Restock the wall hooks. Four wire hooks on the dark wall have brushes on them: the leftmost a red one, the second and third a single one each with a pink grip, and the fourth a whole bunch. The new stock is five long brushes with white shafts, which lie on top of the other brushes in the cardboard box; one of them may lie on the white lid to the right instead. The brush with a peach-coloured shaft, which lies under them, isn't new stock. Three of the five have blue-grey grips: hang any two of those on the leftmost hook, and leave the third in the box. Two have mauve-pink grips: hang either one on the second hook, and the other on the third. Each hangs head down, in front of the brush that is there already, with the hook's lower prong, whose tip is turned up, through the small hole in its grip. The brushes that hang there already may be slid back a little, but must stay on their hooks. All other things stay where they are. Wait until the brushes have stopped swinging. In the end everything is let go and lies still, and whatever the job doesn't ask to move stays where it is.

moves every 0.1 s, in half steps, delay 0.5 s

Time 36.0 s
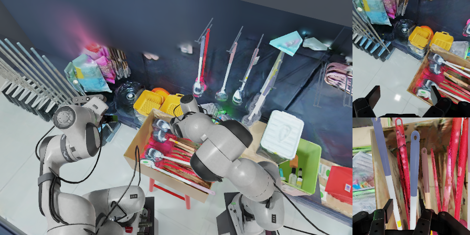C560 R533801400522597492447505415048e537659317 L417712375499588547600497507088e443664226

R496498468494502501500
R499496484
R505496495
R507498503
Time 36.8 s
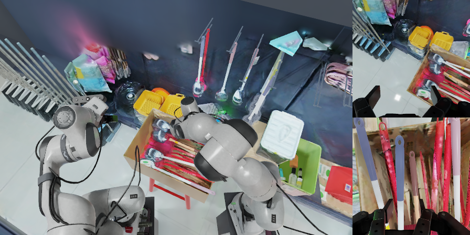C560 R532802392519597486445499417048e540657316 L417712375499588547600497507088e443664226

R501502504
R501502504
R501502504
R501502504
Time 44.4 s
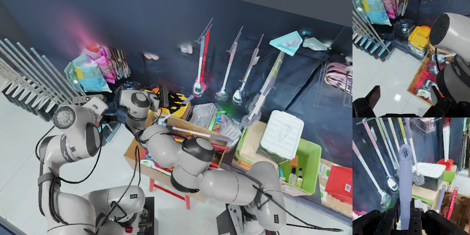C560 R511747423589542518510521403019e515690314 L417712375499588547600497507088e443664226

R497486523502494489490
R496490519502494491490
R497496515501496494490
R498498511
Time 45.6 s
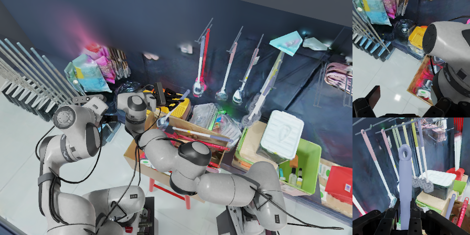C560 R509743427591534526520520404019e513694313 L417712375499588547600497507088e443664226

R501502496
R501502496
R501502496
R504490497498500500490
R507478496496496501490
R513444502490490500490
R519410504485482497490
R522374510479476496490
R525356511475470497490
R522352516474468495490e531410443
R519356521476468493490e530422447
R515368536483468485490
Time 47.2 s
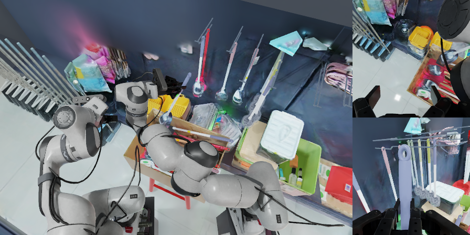C560 R511716433588530535534511407019e517683309 L417712375499588547600497507088e443664226

R525510583510462478490e490508463
R523528561509468482490e488512462
R527544550509472486490
R523554544510472488490
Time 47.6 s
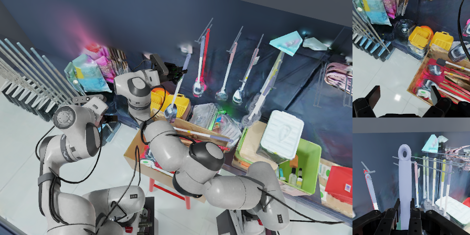C560 R512696442585522548548506413019e519678307 L417712375499588547600497507088e443664226

R526564546510472490490
R522548530507478494490
R524548530505480495490
R523550534504478497490e483530487
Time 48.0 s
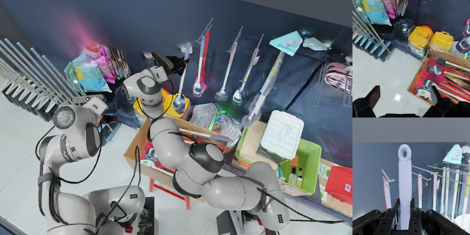C560 R515696456577511563563504422019e518678306 L417712375499588547600497507088e443664226

R527560543502474498490
R526548536502480498490
R531546543500480498490
R531544551498478498490
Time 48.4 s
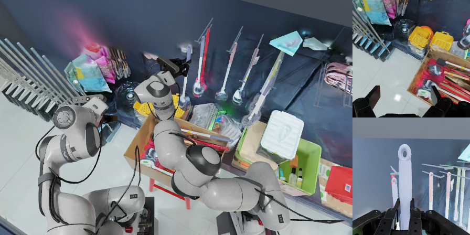C560 R518706464569505572572504431019e516682306 L417712375499588547600497507088e443664226

R532542557496476499490
R530532547496480501490
R527522543496482501490
R520514537494484501490
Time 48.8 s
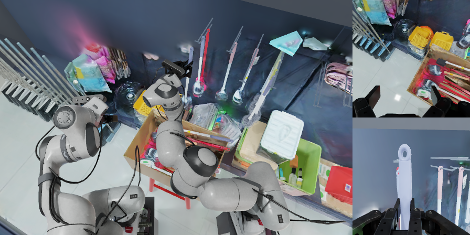C560 R520714470562506578578504438019e515685307 L417712375499588547600497507088e443664226

R515510532494486501490
R512506528496486501490e499514516
R509504525496488501490e498514513
R506500519498488498490
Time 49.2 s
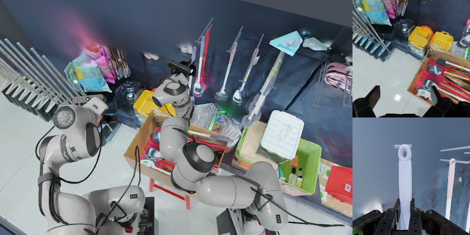C560 R525722479554508584584502446019e515688313 L417712375499588547600497507088e443664226

R504498518498490498490
R501496516498492498490
R501494516498492498490
R502492518496492499490
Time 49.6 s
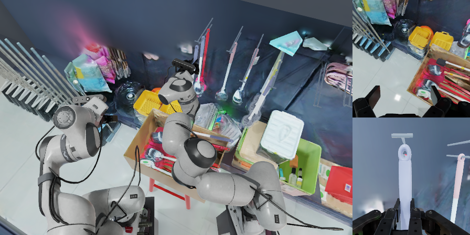C560 R528724484549511586587502450019e516689317 L417712375499588547600497507088e443664226

R499492515498492498490
R496490511498492498490
R495490507498494498490
R493490504498494498490
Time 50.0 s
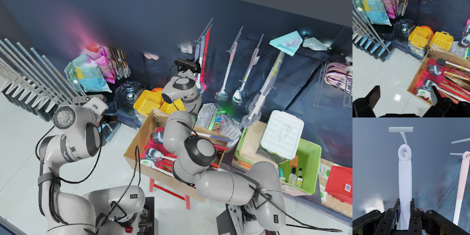C560 R530725486548512587588501452019e516690319 L417712375499588547600497507088e443664226

R492490502498494498490
R492490502498494498490
R496492501
R500494500
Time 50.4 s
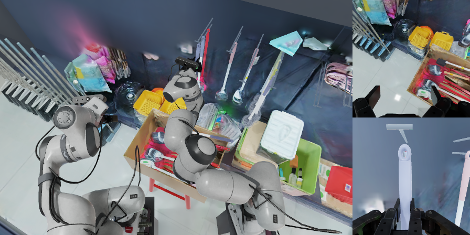C560 R531726488546513588588502453019e517690320 L417712375499588547600497507088e443664226

hold
R504502497
R504504497
R504504497
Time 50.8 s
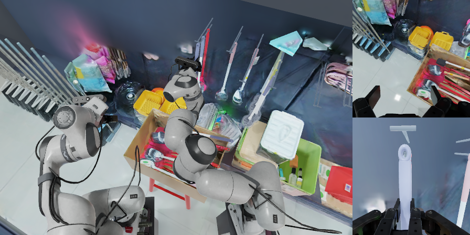C560 R530725489545513588589501455019e517690320 L417712375499588547600497507088e443664226

R504504497
R504504497
R502502498
hold
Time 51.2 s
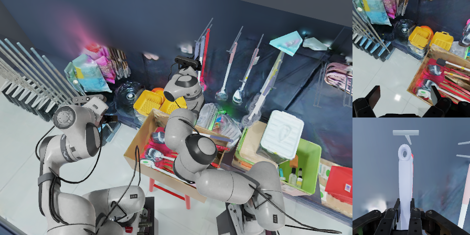C560 R529724489544513589590500456019e517690320 L417712375499588547600497507088e443664226

hold
hold
R498498502
R499498506
R502498510
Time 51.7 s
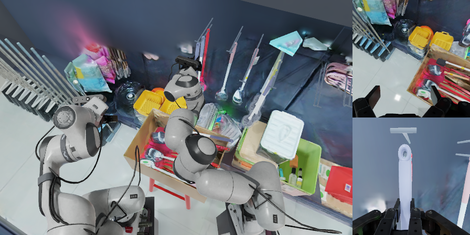C560 R530724489544514589590500455019e517690320 L417712375499588547600497507088e443664226

R503498514
R503498514
R503498514
R498498513
R497498513
R496498511
R496498511
R496498511
R496500509
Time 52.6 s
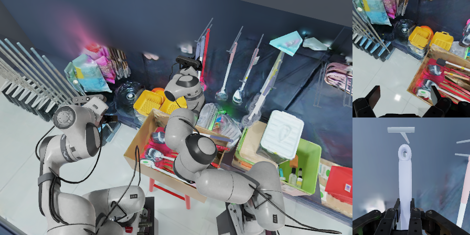C560 R531725489545514588589500455019e517690321 L417712375499588547600497507088e443664226

R497502507
R496504503
R498504500
R498504498
R500504498
hold
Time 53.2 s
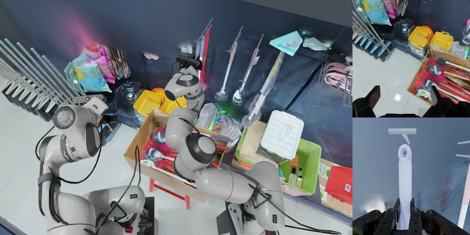C560 R531724490544513589589500455019e517690322 L417712375499588547600497507088e443664226

hold
hold
hold
R503500504
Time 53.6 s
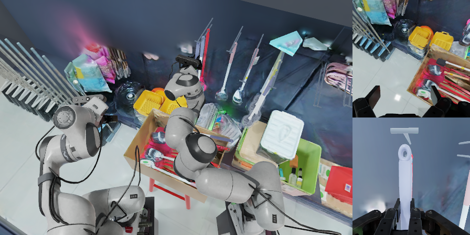C560 R530724491544513589590500456019e517691322 L417712375499588547600497507088e443664226

R504500507
R504502509
R504502511
R506504511
R506504509
R504502507
R499502504
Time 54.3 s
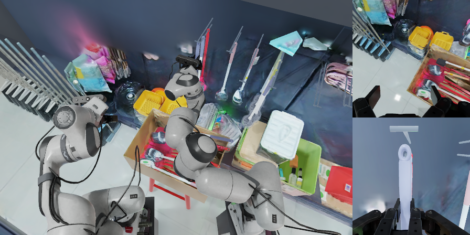C560 R531725491544513589590500455019e517691323 L417712375499588547600497507088e443664226

R496500503
R496500501
hold
hold
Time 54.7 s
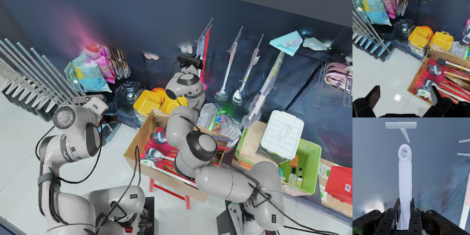C560 R532725493545514588589500455019e518691324 L417712375499588547600497507088e443664226

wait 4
R501502504
R501502506
R502506512502500500490
R504508518
R507510523504500499490
R508512527
R506508521
R504506520
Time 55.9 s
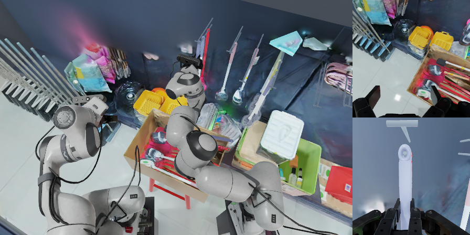C560 R532725493544514589590500455019e518692325 L417712375499588547600497507088e443664226

R504504518504500501490
R504502518
R503502516
R505502515
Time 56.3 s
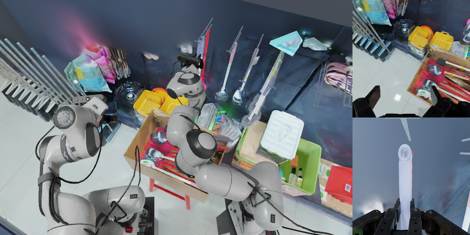C560 R533727496544513589589499455019e518693327 L417712375499588547600497507088e443664226

R505502513504500501490
R504502509
R501500506
R498498502
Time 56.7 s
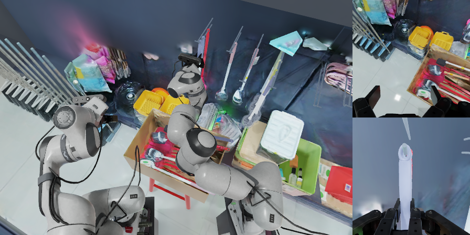C560 R534728498544512589589499455019e519695329 L417712375499588547600497507088e443664226

hold
R498496500502500502530
R500496500502500502530
R500496500502500502530
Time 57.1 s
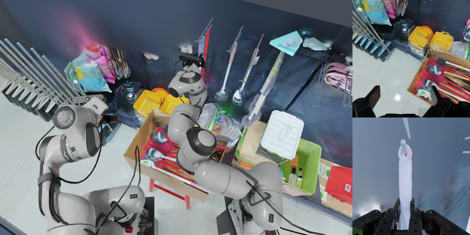C560 R535729500545511589589499455019e519697331 L417712375499588547600497507088e443664226

R500496500502500500520
R502496500502500500510
R502496500
hold
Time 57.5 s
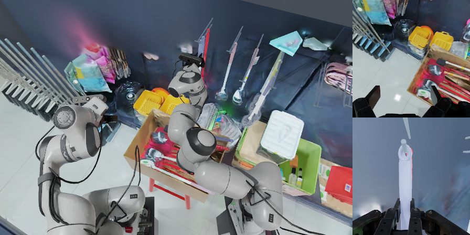C560 R535729500544511589590500455023e519697331 L417712375499588547600497507088e443664226

hold
hold
hold
hold
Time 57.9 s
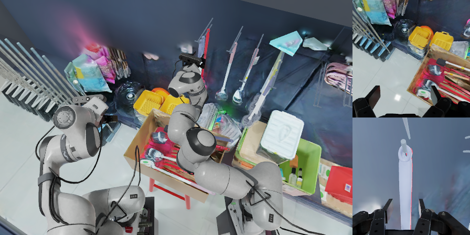C560 R535728500544511589589501455048e519697331 L417712375499588547600497507088e443664226

hold
R494500489
R490500480
R478502453496502503500
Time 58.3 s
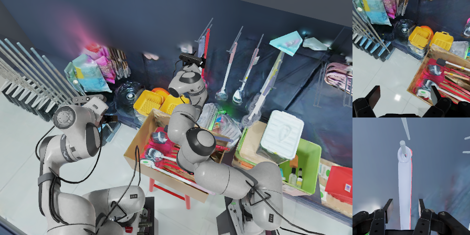C560 R535728500544510589589501455048e519698331 L417712375499588547600497507088e443664226

R471504428495506505500
R480504433495508505500
R483508418490514510500
R487510407485518515500
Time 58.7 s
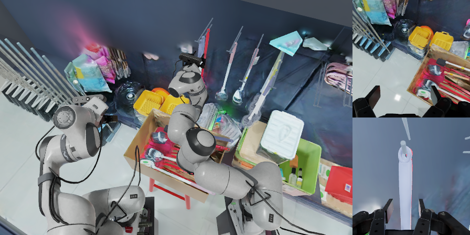C560 R534728500544510589590501456048e518697330 L417712375499588547600497507088e443664226

R486516401479522519500
R482528391472524522500
R477540386468526525500e524400440
R475546387464526526500e528406447
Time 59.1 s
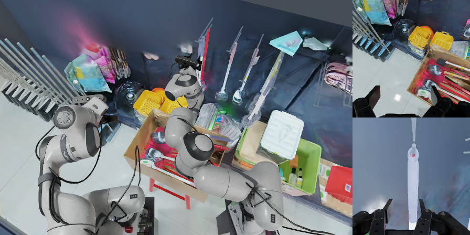C560 R529728495543510590590501456048e516696325 L417712375499588547600497507088e443664226

R472552385465526528500
R472558385463526528500
R473560389464526526500
R474564391462524526500
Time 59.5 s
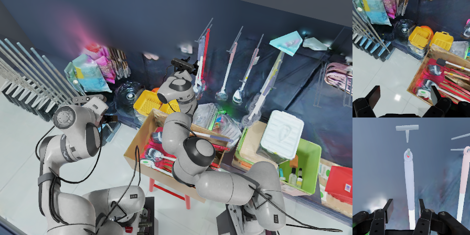C560 R524726484550515585586507449048e516690317 L417712375499588547600497507088e443664226

R468564392465524528500
R465562397467524527500
R463564399467524527500
R461566400467524527500
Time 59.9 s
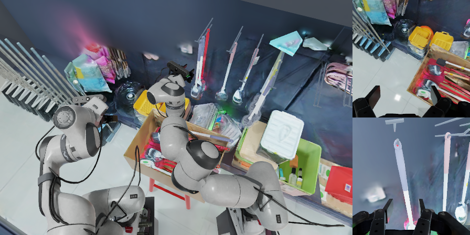C560 R519731469558530576576513436048e517682310 L417712375499588547600497507088e443664226

R460566402469524527500e516476497
R460568404471526526500e512482500
R458570404471526526500
R458572406473524526500
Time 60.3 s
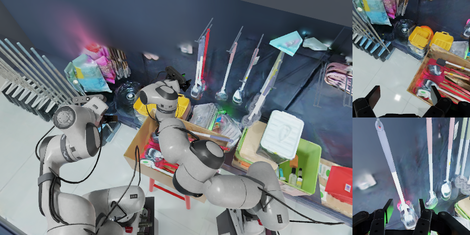C560 R514739457562545565566516426048e519678308 L417712375499588547600497507088e443664226

R459574408473526528494
R460576412473526528494
R460576414473526530500
R459578419475526530500e509490516
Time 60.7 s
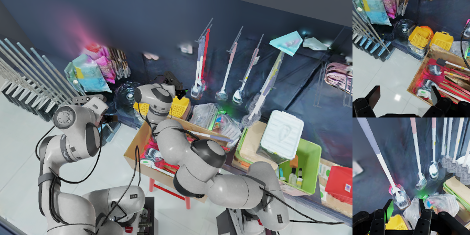C560 R510748447562558552554516418048e520677307 L417712375499588547600497507088e443664226

R459578419476526531500e509490514
R459578419475526530500
R460582423477526529500
R460586424477526529500
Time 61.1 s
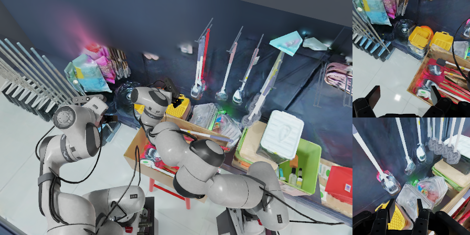C560 R505757438560568542544516411042e519677307 L417712375499588547600497507088e443664226

R460588426477526529500
R463590428478526531494
R464590432480524531494
R462592436482524532500e502502512
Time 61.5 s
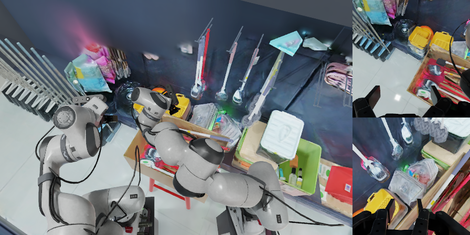C560 R501768430554579530530515406042e519678309 L417712375499588547600497507088e443664226

R465596438484522532500e500504508
R468598441486522531500
R468602443488522531500
R476576452488514523500
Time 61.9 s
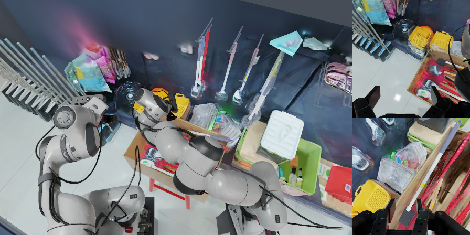C560 R496781423546587518515512402038e519679311 L417712375499588547600497507088e443664226

R477574456489514525500
R475578456490516529500
R472584455490518531500
R477570456491514524500e500504512
